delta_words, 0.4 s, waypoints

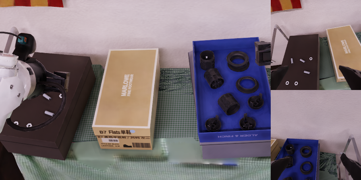R 205 623 576, -5 57 82, 100 3 5, 87. L -284 640 568, 1 73 68, 97 16 -19, 88. Camera 957, -11 78 62, 99 14 0

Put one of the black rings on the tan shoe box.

R left 68 down 36 near 40 tipnear 24 ccw 13 tipright 6 L left 13 down 17 near 53 tipnear 17 ccw 16 tipright 8
